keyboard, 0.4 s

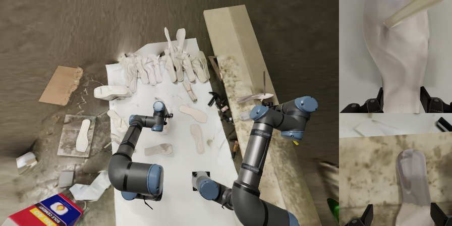R 588 901 163, 1 100 0, -11 0 99, 87. L -29 1196 220, 12 99 -3, -98 12 17, 58. Camera 1215, 0 98 21, 100 0 0

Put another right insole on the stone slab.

L> r35 x40
